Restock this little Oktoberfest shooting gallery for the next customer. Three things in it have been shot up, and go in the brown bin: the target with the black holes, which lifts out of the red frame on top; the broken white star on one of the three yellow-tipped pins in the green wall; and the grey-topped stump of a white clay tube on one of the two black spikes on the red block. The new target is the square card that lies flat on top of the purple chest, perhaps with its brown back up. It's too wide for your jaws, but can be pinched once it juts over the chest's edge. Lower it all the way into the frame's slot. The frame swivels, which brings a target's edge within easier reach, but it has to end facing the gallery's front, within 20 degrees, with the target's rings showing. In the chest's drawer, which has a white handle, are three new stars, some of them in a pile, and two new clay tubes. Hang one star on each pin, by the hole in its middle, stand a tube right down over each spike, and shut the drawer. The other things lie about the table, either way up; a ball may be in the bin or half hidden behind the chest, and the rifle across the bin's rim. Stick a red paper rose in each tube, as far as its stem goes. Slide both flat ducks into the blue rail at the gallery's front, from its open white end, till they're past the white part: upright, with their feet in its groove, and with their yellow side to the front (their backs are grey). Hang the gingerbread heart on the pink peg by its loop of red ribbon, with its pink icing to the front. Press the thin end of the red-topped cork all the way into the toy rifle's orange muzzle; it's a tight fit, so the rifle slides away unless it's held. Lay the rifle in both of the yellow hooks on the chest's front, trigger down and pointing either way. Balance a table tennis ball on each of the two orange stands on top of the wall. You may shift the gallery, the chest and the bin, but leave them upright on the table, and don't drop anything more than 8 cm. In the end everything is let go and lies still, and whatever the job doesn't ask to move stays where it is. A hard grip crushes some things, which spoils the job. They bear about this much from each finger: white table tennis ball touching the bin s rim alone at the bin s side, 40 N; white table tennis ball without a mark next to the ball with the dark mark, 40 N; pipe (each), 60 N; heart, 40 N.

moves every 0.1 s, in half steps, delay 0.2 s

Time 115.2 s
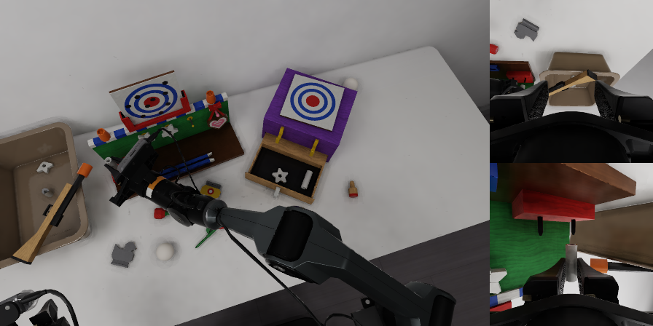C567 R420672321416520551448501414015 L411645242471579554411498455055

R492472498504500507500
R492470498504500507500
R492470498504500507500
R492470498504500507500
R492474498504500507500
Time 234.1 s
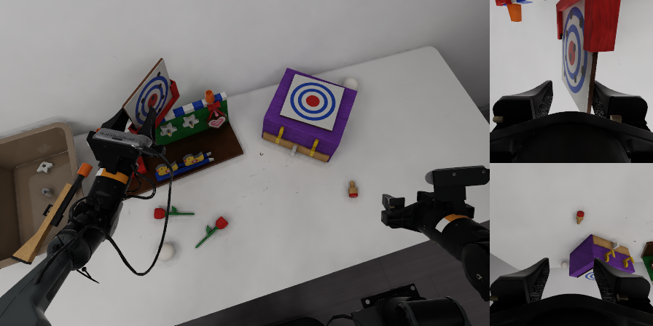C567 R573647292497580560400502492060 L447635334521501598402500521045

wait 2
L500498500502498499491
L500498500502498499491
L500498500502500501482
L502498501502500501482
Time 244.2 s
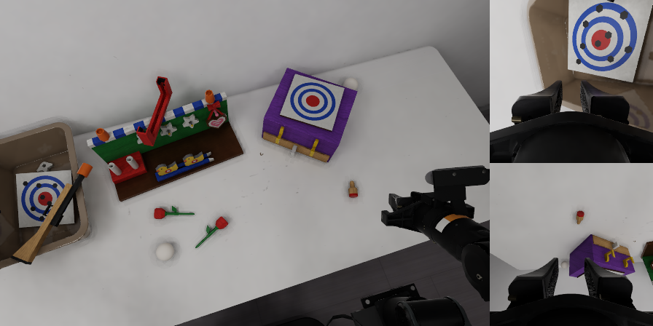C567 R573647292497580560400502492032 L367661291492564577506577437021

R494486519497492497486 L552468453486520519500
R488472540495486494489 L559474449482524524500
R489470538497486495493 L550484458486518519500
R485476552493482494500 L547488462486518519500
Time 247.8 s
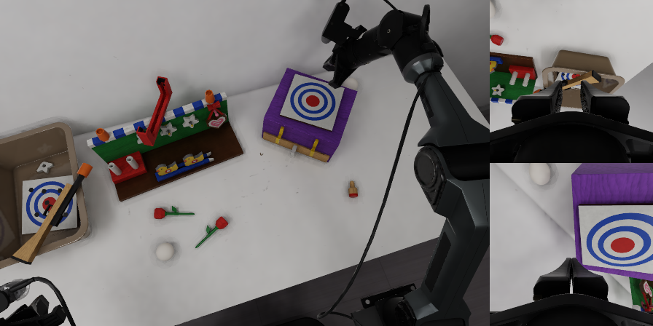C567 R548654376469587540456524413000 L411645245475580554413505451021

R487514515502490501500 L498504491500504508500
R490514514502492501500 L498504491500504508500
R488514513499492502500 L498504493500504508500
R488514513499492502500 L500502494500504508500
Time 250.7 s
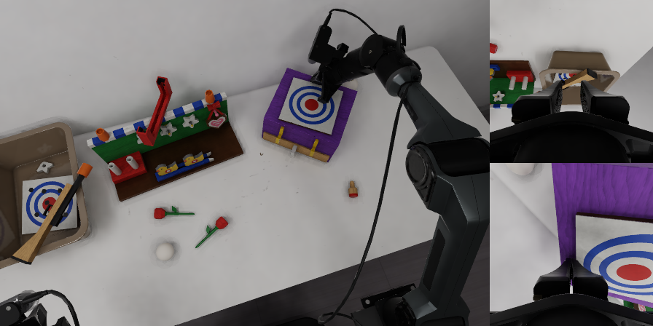C567 R542667375466585539463526411000 L411645243470578555411497455022

R488504463
R489504467
R490504470
R494502479
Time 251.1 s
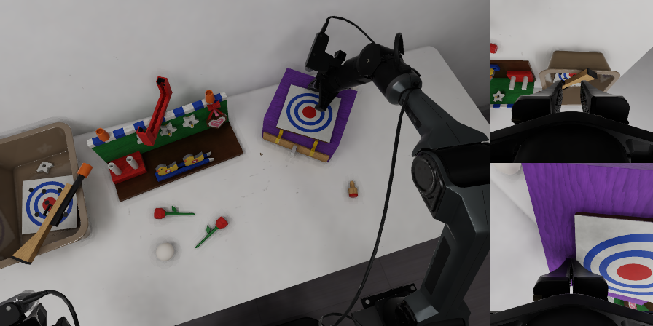C567 R540667370466585539463526411000 L411645243470578555411497455022

R494504479
R494504479
R493504475
R493504475
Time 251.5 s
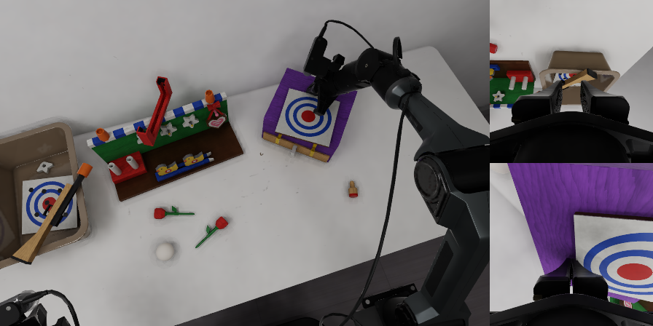C567 R539667368466585539464526411000 L411645243470578555411497455022

R494504479
R496502486
R499502489
R499504489
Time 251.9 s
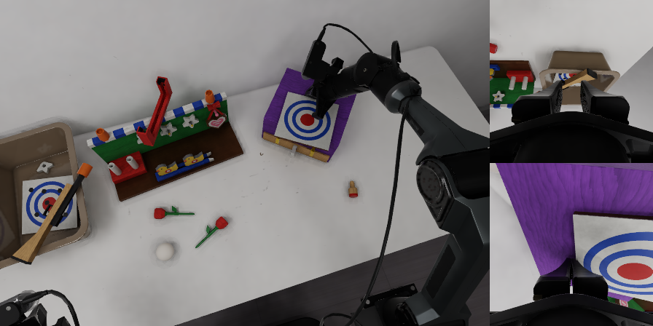C567 R538667365466585539464526411000 L411645243470578555411497455022

R499502489
R500502492
R500502494
R501502496
R501502496
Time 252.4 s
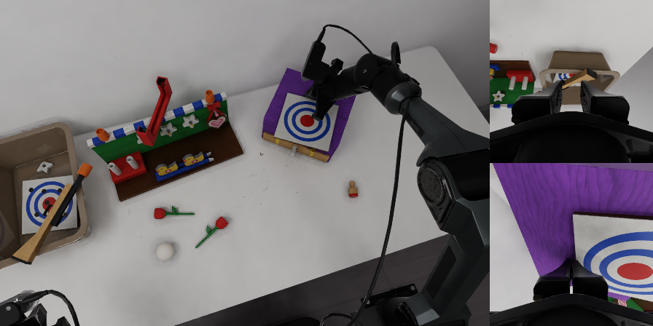C567 R538667364466585539464526411000 L411645243470578555411497455022

hold
hold
hold
hold
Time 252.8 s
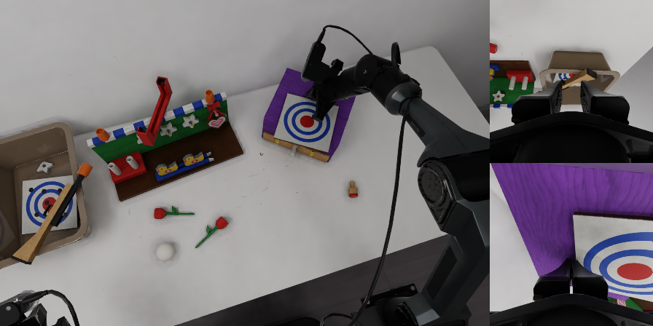C567 R538667364466585539464526411000 L411645243470578555411497455022

R506482508 L503492526506500495507
R511462518 L507486552513500491507
R521444513498506499500 L520488575519500485500
R532434505500512500500 L529492586523500480500
R540438499500516500500 L532496581523500480500
R546440486501522502500 L545506574520500475500
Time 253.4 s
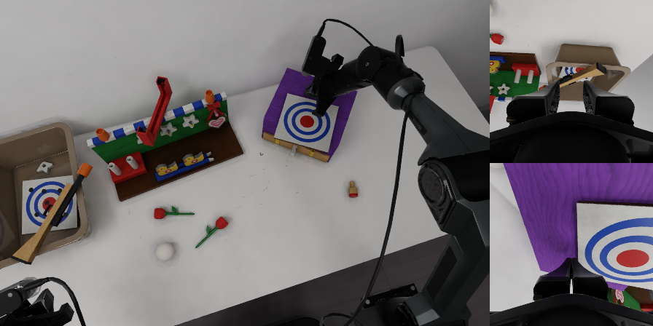C567 R538663364465586537464524410000 L413644250474576560410503456028

R549448475501528504500 L553516566519500472500
R552458465498530506500 L562526564517500470500
R542472477501524504500 L546524543511498476500
R541474475501524502500 L549524540509498476500
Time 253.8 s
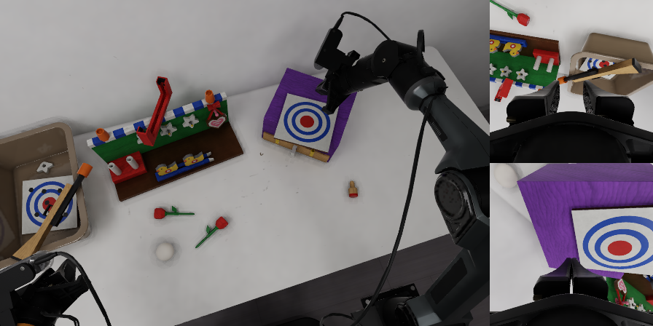C567 R543656359468587538454521414000 L421645261484571568411520459028

R542472464501528504500 L556528542508498473500
R547470455501532504500 L567530547511498470500
R540474472503524503500 L548522535509498478500
R536474469503524503500 L550518536507498475500
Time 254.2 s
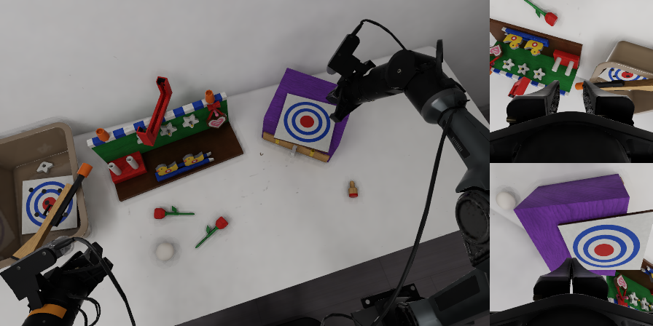C567 R548653351470587539443516420000 L430648269494568573414534461028

R537474459503526505500 L557516540508498473500
R541474447502532507500 L569518548509498469500
R535476467503524503500 L547512537508498479500
R534478464503524503500 L549508540509498478500
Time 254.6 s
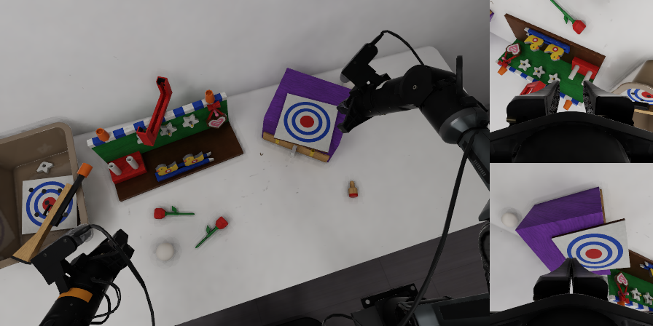C567 R552650343473587540433513427000 L439652275504565576421548463028

R535478454503526505500 L556504544509498476500
R537478440503530505500 L568504553511500470500
R531478459505524504500 L551498544511502478500
R529480459505526504500 L557496546511502478500
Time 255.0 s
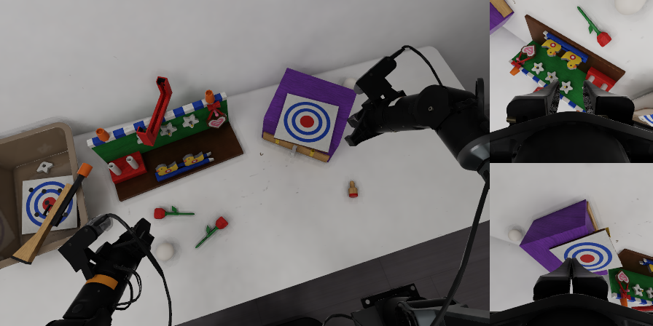C567 R555649335475587542425510435000 L447654280509562578427557463028

R531480453507528504500 L565496548511502478500
R534480441507530506500 L571496555512500474500
R528482460507524504500 L552496543511498478500
R528484462506522502500 L554496543511498478500
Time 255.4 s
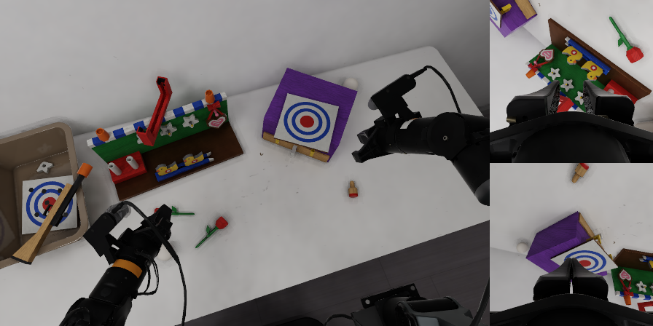C567 R559647324478587544417507445000 L457654287518557581434568467028

R528486456506524502500 L562498545511498476500
R530486446508526502500 L572498553512500472500
R524488461506520502500 L553496541509498478500
R522490467506518502500 L555498541509498478500
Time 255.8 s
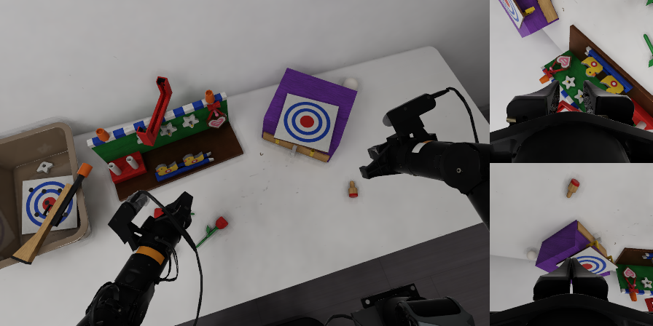C567 R563645313483586548409505458000 L469655294525549584444578472028

R523492465506520502500 L562500543511500478500
R527494458506522502500 L573504549512500474500
R521494471506516502500 L554500537510498480500
R520496475506514502500 L554502537510498480500
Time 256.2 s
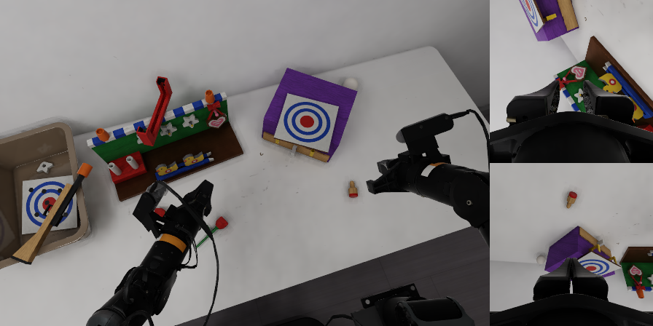C567 R565645307486585551406505467000 L478655300530542585453585475028

R520498475506514500500 L561504539511498478500
R523500471506518500500 L572508544512500474500
R521498479506516500500 L554504535510500480500
R518498482506514502500 L555508533511498478500
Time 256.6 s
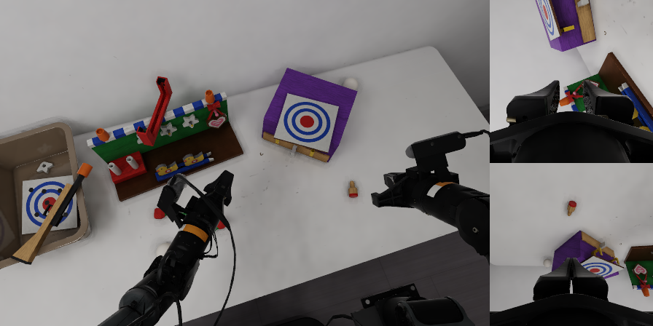C567 R567645301489584554403503474000 L488657306535534587463591479028

R515498484506512502500 L560510537511498476500
R516500482506512502500 L572514540514498473500
R514498488504510499500 L552510530510498480500
R515498490504510499500 L552514530513498479500
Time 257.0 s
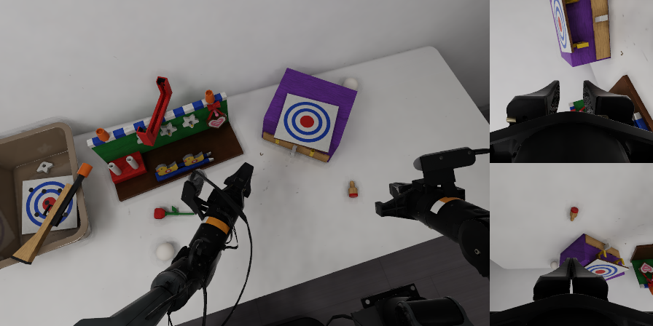C567 R570646296492582556402502483000 L500659312540523589477596485028

R515498492504510499500 L557518534513498477500
R513498491504508499500 L562520537516498475500
R512496495504506499500 L550516529512498481500
R509496498504504499500 L537512530508498486500
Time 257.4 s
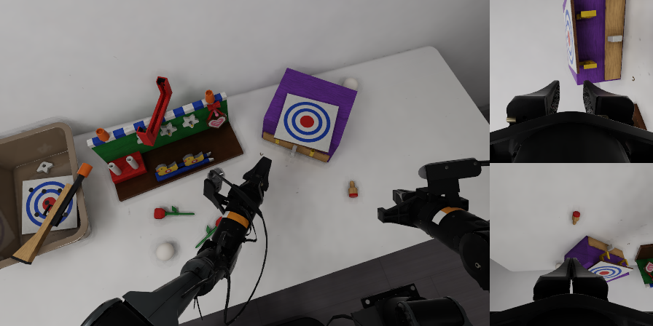C567 R571648293494582557401501488000 L511663317542513590488599492028

R508494500504504499500 L528508533507498490500
R508492502504504499500 L521506533507496492500
R507492504504504499500 L517506528506496493500
R507492504 L514504523504498495500
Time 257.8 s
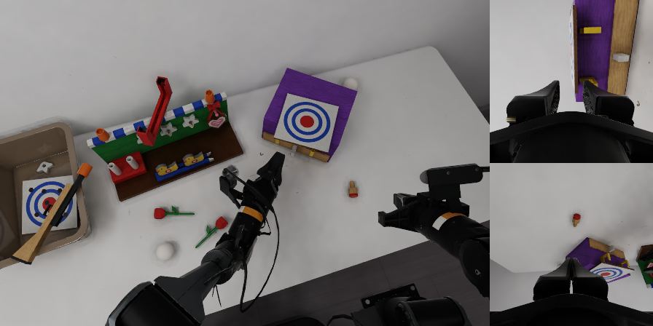C567 R572648292494582557401501489000 L518665321543505590496600496028

R507492504 L511504520
R509490505 L511504518503498497500
R507492504 L509506517
R505494504 L509508517501498498500
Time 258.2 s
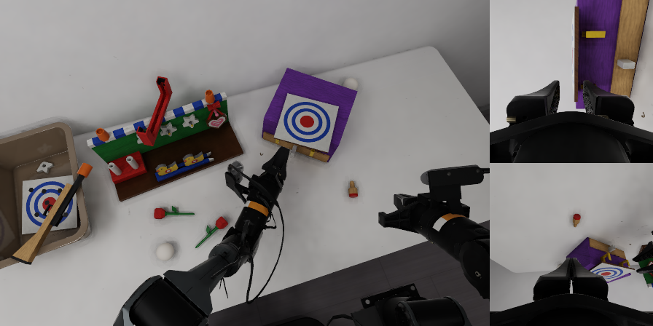C567 R572648291495581558401501490000 L521666325543502590499600498028

R503494503 L508510515501498498500
R501494502 L505508512
R501496502 L500508506
R499496502 L499506504
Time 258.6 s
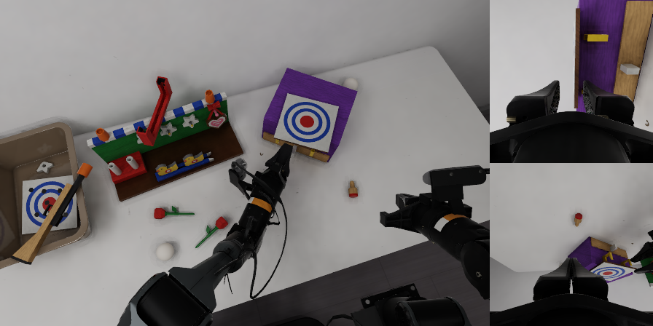C567 R573648291496581558400501491000 L522666327543500590501600500028

L499506504
L499506504
L499506504
L499504504
L499504502
hold
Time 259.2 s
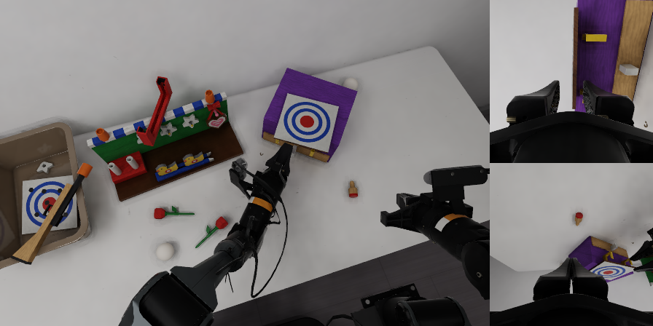C567 R573648292496581559400501491000 L523667327542500591501600499028

hold
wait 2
L506498516
L510498530
L511500534
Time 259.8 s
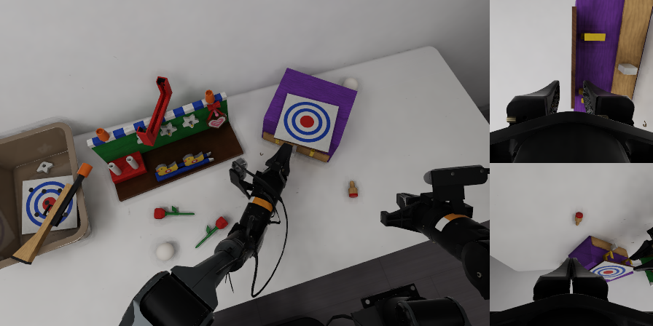C567 R573648292496581559400501491000 L523667328542500591501600499028

L507502531
L499502525501498502500
L495502524
L496500522
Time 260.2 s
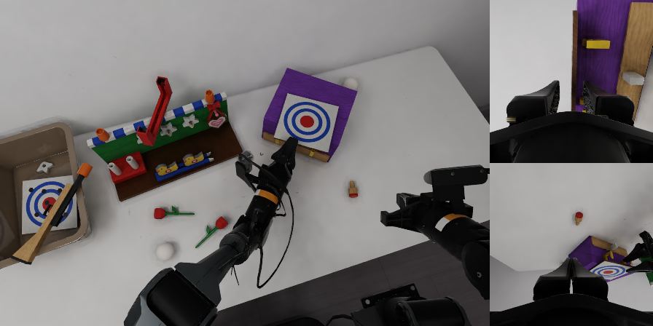C567 R573648292496581559400501491000 L526667332543500590502600499028

L498500522
L499498523
L498498522
L495498517
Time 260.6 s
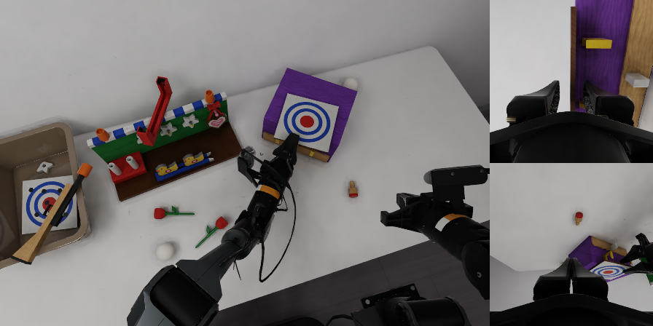C567 R573648292496581559400501491000 L527667334543500590501600500028

L492500512
L491500508
L491500508
L492500506
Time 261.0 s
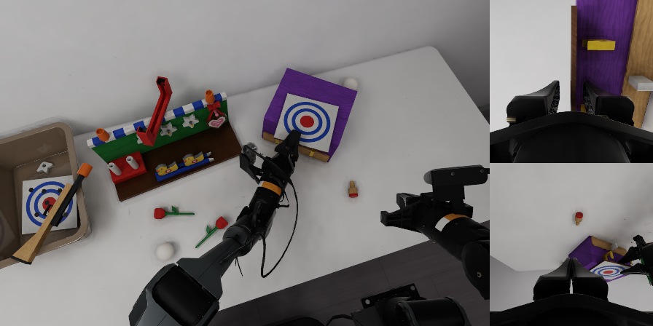C567 R573648292496581559400501491000 L528667336543500590501600500028

L490500505
L492500506
L494500505
L498500501
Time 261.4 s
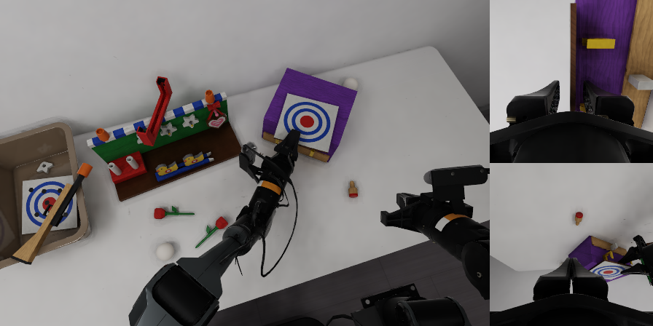C567 R573648292496581559400501491000 L527667337542500591500600500028

hold
L501498498500500500472
L501500498500500500472
L501500498500500500486
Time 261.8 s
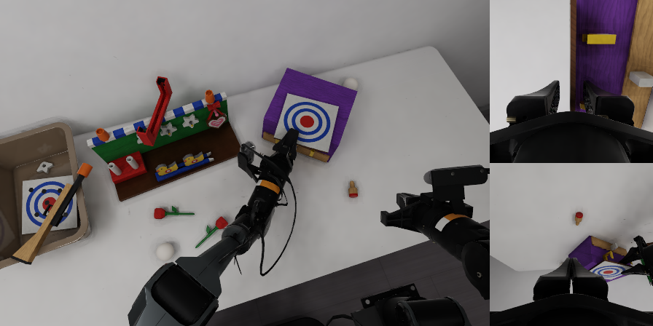C567 R573648292496581559400501491000 L527667337542500591500600500021

L501498498500500500495
L501496498501500498495
L501498498500500500495
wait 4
L498472499
L498444499
L476424503504500516495
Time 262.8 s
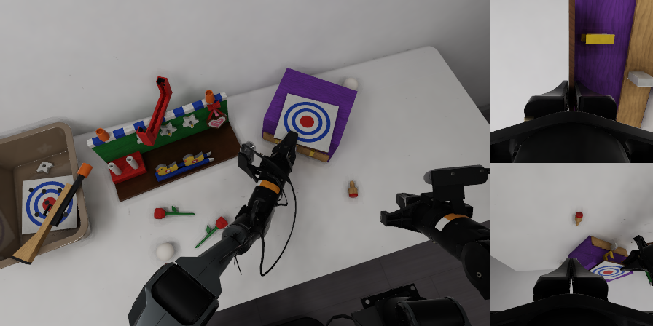C567 R573648292496581559400501491000 L527668337542501591500600499006

L456408508510502530495
L432412511515502542495
L419422512515502548495
L414434508514504550495
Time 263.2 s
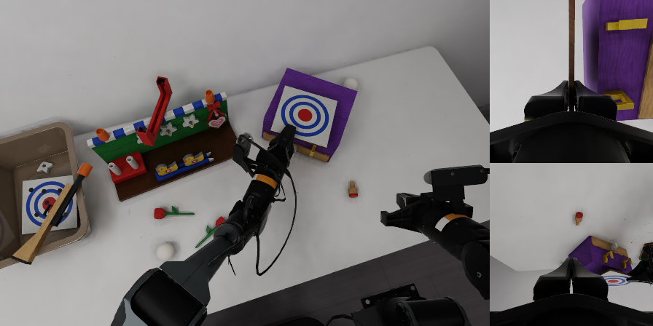C567 R573648292496581559400501491000 L522657337542504591491600500006

L415440504514504550495
L418444503515504548495
L423446500515504546495
L440458499513504535495
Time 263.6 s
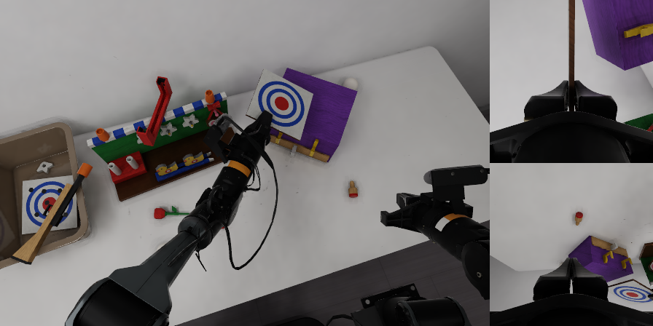C567 R573648292496581559400501491000 L508647339542509590465593507006

L440460499513502535495
L434458497512502537495
L440462497511502533495
L436458498511500533495
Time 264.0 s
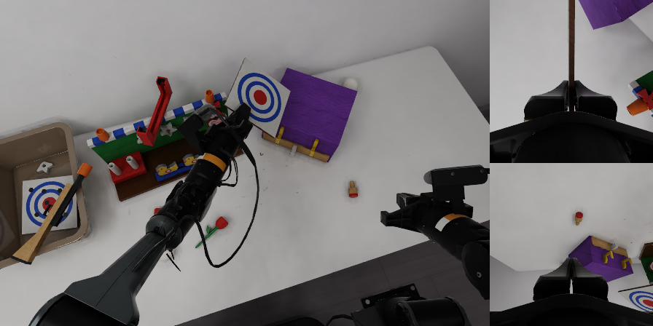C567 R573648292496581559400501491000 L497640339541512590446583514006

L433458495512500537495
L439464494511500533495
L435462495511498534495
L431458494512498537495
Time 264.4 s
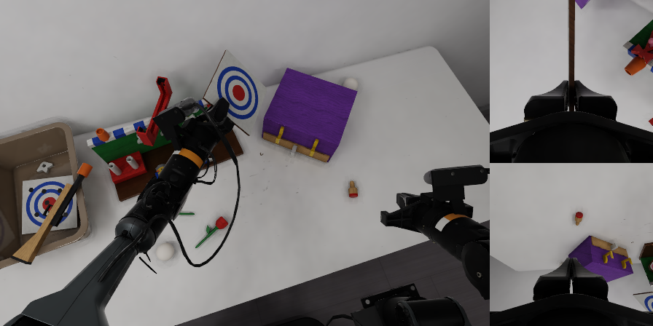C567 R573648292496581559400501491000 L486634338539514591432571518006

L439464494511498533495
L435462495511498534495
L431460494512498537495
L439466494509496532495
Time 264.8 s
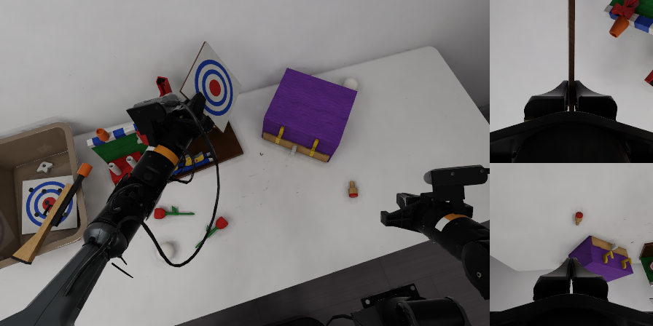C567 R573648292496581559400501491000 L476629337536516592421558521006

L435464493511496534495
L429462492512494537495
L439468494509496532495
L437466494511494534495
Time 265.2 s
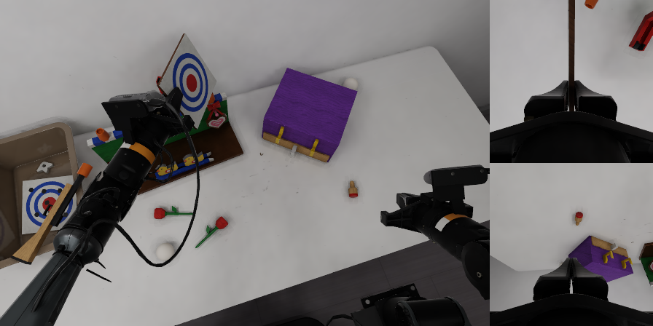C567 R573648292496581559400501491000 L465623336531517594411539522006

L439466494511494534495
L445468494510494530495
L449474495510496530495
L456484495509496528495
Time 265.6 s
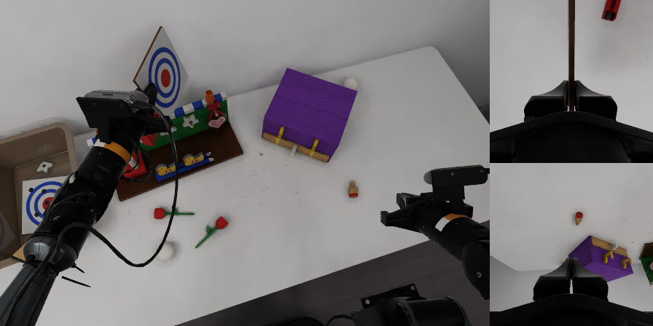C567 R573648292496581559400501491000 L455618335525517595405520522006

L457488496509496528495
L466490496506496521495
L480496498505498512495
L490502499503500505495
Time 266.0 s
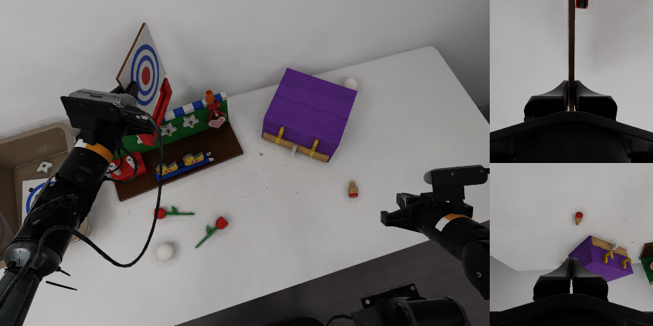C567 R573648292496581559400501491000 L448617335521517596402505520006

L496508501
L496508501
L497510503
L497514503
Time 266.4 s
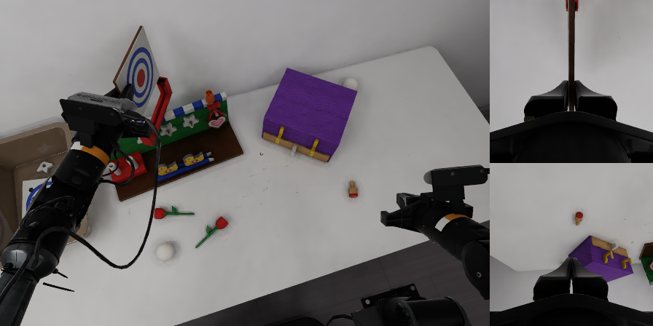C567 R573648292496581559400501491000 L446618334520517596402500520006

L497510503
L497508503
L497504503
L496502505
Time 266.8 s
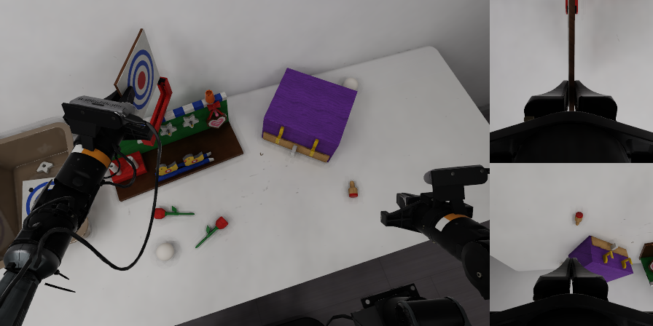C567 R573648292496581559400501491000 L446619334520516597402499521006

L496502505
L496502505
L497500503
hold
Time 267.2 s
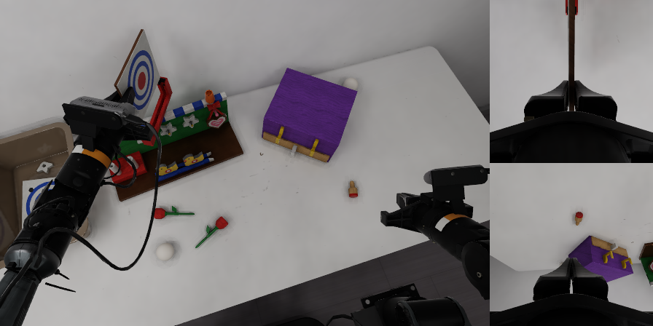C567 R573648292496581559400501491000 L446620334520516597402499521006

L499496502
hold
hold
hold
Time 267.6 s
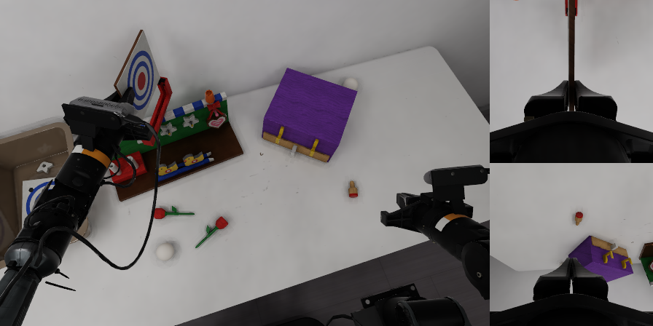C567 R573648292496581559400501491000 L446620334520516597402500521006

hold
hold
hold
hold
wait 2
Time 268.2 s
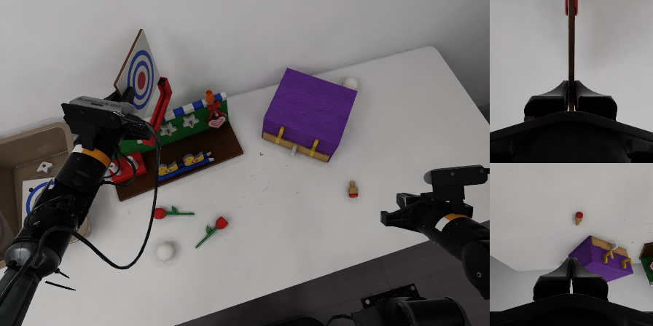C567 R573648292496581559400501491000 L446620334520516597402500520006

hold
L500506500
L500512500
L500512500
L500518500
L501524498
L501522498
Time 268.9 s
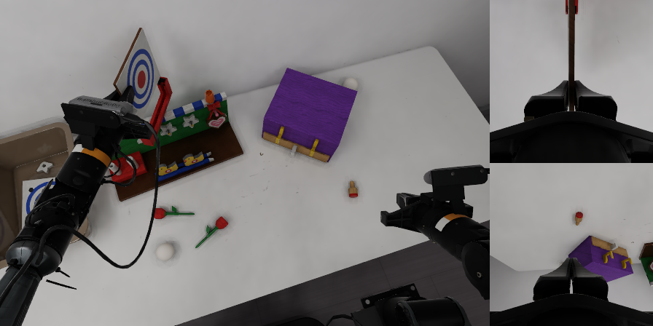C567 R573648292496581559400501491000 L446620335520515597402501520006

L501520496
L501516496
L502514494
L502514494
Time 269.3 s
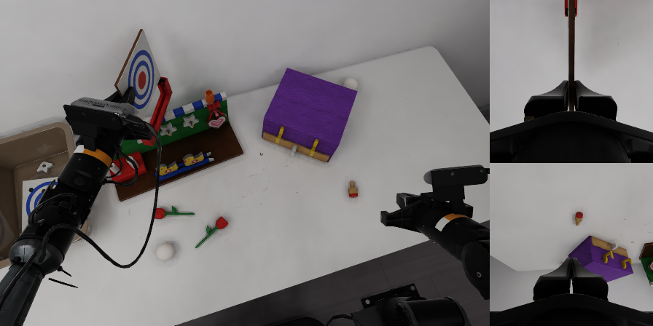C567 R573648292496581559400501491000 L446621335520515597402501520006

L501514496
L501510496
L501504498
hold
